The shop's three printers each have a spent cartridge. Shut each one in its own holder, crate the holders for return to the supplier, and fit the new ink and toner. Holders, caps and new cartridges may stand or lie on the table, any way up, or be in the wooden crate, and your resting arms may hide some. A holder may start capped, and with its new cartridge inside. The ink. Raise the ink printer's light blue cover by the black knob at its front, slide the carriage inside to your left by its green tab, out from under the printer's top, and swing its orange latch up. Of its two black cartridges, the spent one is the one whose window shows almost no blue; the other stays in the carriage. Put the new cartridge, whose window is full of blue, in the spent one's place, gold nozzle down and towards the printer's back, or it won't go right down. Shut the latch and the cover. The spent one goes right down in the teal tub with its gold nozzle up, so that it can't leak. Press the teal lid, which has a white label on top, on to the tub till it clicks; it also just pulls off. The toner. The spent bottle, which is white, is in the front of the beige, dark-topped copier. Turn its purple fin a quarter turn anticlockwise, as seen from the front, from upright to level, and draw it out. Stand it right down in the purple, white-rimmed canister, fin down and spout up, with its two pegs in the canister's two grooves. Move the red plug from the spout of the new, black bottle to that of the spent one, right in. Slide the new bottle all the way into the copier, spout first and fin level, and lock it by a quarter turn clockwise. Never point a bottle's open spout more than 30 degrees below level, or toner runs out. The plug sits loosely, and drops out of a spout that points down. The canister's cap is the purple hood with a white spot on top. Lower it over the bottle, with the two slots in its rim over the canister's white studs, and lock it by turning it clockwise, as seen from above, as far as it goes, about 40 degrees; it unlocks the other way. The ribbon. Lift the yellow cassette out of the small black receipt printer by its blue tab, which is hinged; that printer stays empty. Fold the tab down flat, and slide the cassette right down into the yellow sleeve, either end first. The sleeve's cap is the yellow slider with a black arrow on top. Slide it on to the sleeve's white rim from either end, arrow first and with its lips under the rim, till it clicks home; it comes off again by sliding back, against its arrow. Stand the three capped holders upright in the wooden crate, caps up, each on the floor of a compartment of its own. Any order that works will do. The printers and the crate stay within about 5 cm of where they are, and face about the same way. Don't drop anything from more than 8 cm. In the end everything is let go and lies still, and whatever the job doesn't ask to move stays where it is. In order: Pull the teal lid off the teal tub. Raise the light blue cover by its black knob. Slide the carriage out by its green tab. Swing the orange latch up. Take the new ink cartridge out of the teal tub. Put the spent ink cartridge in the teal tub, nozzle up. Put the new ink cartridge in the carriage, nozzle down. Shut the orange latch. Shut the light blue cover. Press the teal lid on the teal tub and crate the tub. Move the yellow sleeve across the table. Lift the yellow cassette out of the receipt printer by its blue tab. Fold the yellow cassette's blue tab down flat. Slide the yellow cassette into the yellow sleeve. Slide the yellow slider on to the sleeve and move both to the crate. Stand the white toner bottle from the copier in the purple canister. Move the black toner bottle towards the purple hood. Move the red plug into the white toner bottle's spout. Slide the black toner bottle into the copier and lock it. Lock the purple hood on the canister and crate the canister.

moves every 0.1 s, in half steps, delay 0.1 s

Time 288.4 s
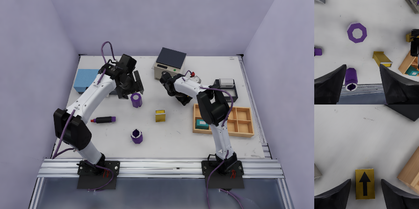C562 R540738388560570538553500415067 L469698371511593536595479524072

R500504503
R500504503
R500504503
hold
hold
R496498501
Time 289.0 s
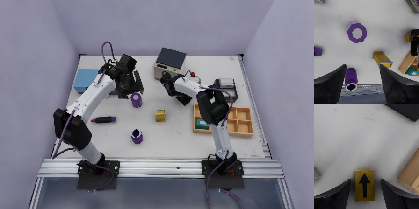C562 R541739388560570538554499416067 L469698371511593536595479524072

R496498501
R496498501
R496498501
R496498501
R496498501
R496498501
R496498501
R496498501
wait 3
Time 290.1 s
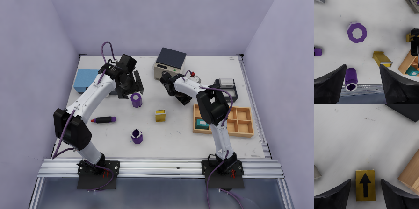C562 R540739388560570538554499416067 L469698371511593536595479524072

hold
R499500499501500501460
R500500500501500501460
R500500500500500500460
R500500500500500500463
R500498500500500500463
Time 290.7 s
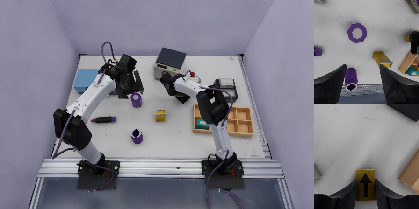C562 R540739388560571538554499416038 L469698371511593536595479524072

R501500499500500500463
R501480499 L500500497504506496479
R501462499 L502498496509510492479
R496440496500492500490 L502498493515516483485
R489422494501486501490 L502496487520524478500
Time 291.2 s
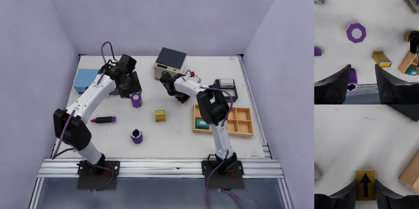C562 R540738389559571538554500416038 L469698371513592537595478523052

R489424486499470501490 L502494487528530474500
R486426483500460503490 L507490490533536471500
R485442478501448501490 L514492492538540470500
R482462478501442501490 L516492493539542471500
R478476482503440500490 L517492495541542470500
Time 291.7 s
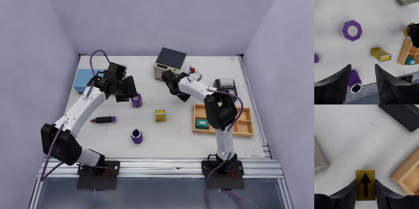C562 R539729385552572546567499426038 L467698366531584545593463506052

R473480489504438502490 L519490493541542470500
R470476495507436502490 L521492494543544470500
R469472496508436503490 L524492494545546472500
R472470499510436505490 L530500494546548476500
R472468499510438505490 L536506494547548480500
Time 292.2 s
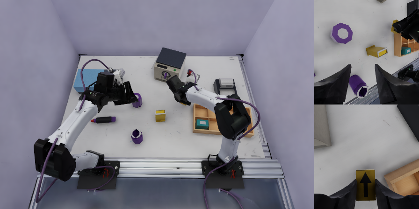C562 R538729380534574558588496453038 L468699363552569551585450481052

R472470499510438505490 L544516491547550483500
R472472499510438505490 L550522492550552486500
R469472496510436505490 L551526493551552487500
R472472496510436505490 L553526494553552489500
R473472495511436506490 L554528493553552489500
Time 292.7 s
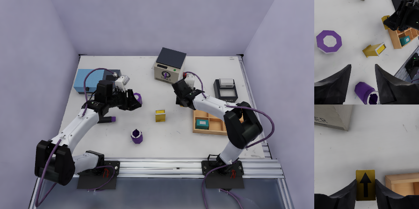C562 R535727377511575566599497487038 L473704361568554549573451452052

R475470496511436506490 L554532490551552490500
R473472495511436506490 L553536486551552490500
R470470495511436506490 L551534485553552489500
R471472492511436506490 L553532483553552489500
R471472489511436506490 L553530480553552489500
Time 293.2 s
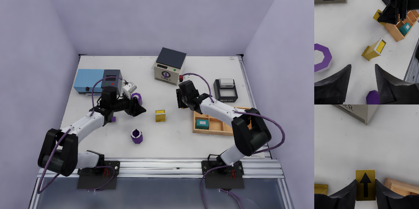C562 R533726374487575565598499521038 L480713360581542541556462427052

R471474489513436507490 L552528479553552489500
R471474486513434507490 L550528477554552487500
R471474486511434509490 L547530475553552489500
R469472485510434507490 L546532470553552489500
R469472482510434507490 L544530465551552487500
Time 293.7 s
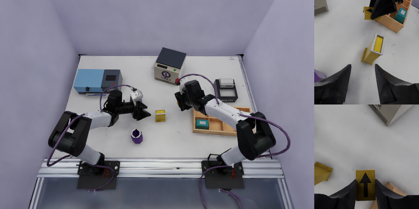C562 R530725371465575556585500552038 L487721360591531527535478409052

R471474478510432507490 L542532460553552486500
R472472477508432506490 L531520463541540488500
R472468477510432507490 L521506467531528490500
R471464478510432507490 L511492471521518491500
R469464479510432510490 L506490475516514493500
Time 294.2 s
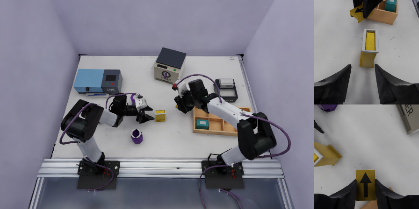C562 R528725366448575540562501578038 L493727358596523515516496401052

R471466478508432509490 L504498472509512495500
R471474475505432509490 L504502472506512497500
R473482471501432507490 L504502475503510497500
R474488470498432507490 L503502483501508499500
R471488464498432507490 L503500492
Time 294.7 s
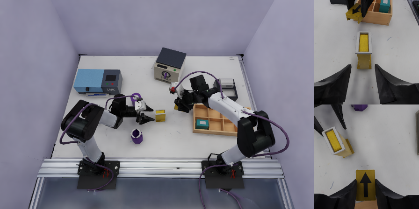C562 R525721364436574521531499595038 L493726355597520511511501401052

R469484461498432510490 L500502497
R473486465498448510490
R470486468498460513490
R468488472497472511490
R465486478497476511490
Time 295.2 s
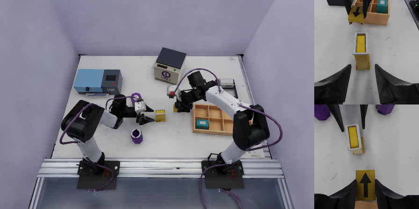C562 R523720360433574502503499600038 L493726354598520509509501400052

R461484482498478513490
R459484483498480513490
R461486482495482513490
R462486483495484513490
R468486486495486513490
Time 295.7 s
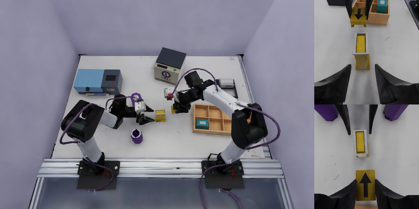C562 R519720359433574497495499600038 L493726354598520509509501400052

R476488487497490511490
R479486489497492511490
R479486489497492511490
R479486489497492511490
R482488490497492511490
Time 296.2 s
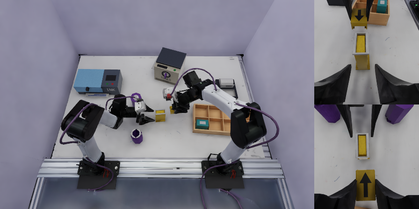C562 R518719358432573495492500600038 L493726354598520509509501400052

R487492493497496508490
R493498496
hold
hold
hold
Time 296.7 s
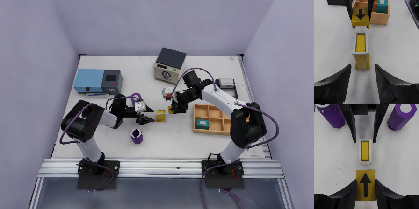C562 R515718357429570492489501599038 L493726354598520509509501400052

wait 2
L506504503
L510506505
L515508505
L520504506
L521496511506498497500
L522492515507498496500
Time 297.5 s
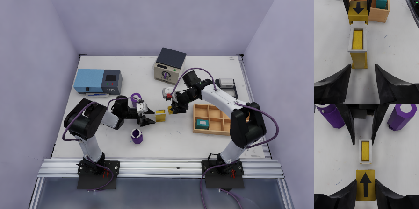C562 R515718357429570492489501599038 L495730353597523508509497400052

L523488519510498496500
L525488521510498496500
L526486522510498496500
L526484525511498495500
L522482526510498493500
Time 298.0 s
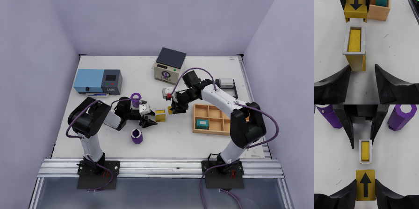C562 R515718357429570492489501599038 L497732352597524508509496401052

L518478525510498493500
L513476523510498493500
L512474522513498493500
L514472520513500493500
L512474519513500493500
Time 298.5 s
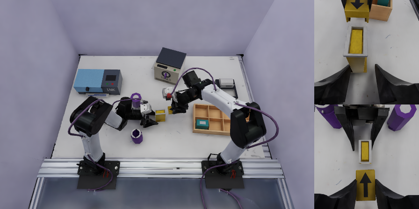C562 R515718357429570492490501599038 L498733353597524509510495401052

L511476517510500493500
L505484511507500496500
L503492506
hold
hold
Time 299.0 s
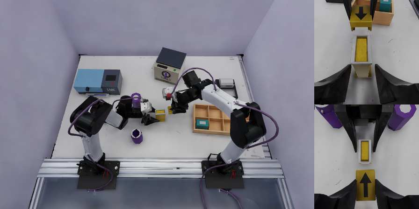C562 R515718357429570492490500599038 L500730356597521510510500401052

hold
L499500499500500500460
L500500500500500500460
L500500500500500500460
L500500500500500500477
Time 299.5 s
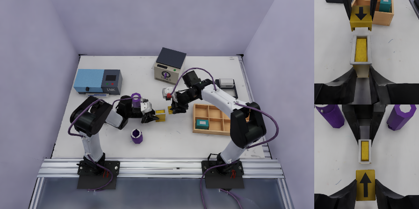C562 R515718357429570492490500599038 L500730356597521510510500401024

L500500500500500500477
L500500500500500500477
R499500499
R494500497
R492498497
R489498497
R490498498
R490498501499500501490
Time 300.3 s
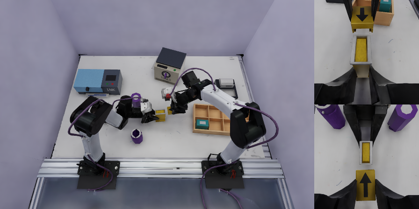C562 R514718357429570492489501599038 L500730356597521510510500401024

R490498501
R489498502
R486498502
R484496504
R486496505
